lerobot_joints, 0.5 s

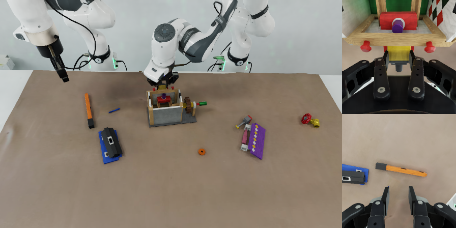R joints 3 -21 -4 -128 -1 106 61, 442 -413 252, -1 0 -100, -87 -49 0, 33. L joints -34 13 -18 -109 -8 114 -54, 351 -41 109, -24 -3 -97, 15 -99 0, 39. Camera 1073 -34 853, -60 3 -80, 2 100 3
{"right_j1.pos": 3.0, "right_j2.pos": -20.9, "right_j3.pos": -4.5, "right_j4.pos": -128.0, "right_j5.pos": -0.8, "right_j6.pos": 106.4, "right_j7.pos": 61.0, "right_grip.pos": 37, "left_j1.pos": -34.3, "left_j2.pos": 12.7, "left_j3.pos": -18.4, "left_j4.pos": -109.2, "left_j5.pos": -7.8, "left_j6.pos": 113.9, "left_j7.pos": -54.0, "left_grip.pos": 45}

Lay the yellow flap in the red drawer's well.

{"right_j1.pos": 3.0, "right_j2.pos": -20.9, "right_j3.pos": -4.5, "right_j4.pos": -128.0, "right_j5.pos": -0.8, "right_j6.pos": 106.4, "right_j7.pos": 61.0, "right_grip.pos": 37, "left_j1.pos": -34.3, "left_j2.pos": 13.6, "left_j3.pos": -18.4, "left_j4.pos": -109.8, "left_j5.pos": -7.6, "left_j6.pos": 115.3, "left_j7.pos": -53.8, "left_grip.pos": 1}
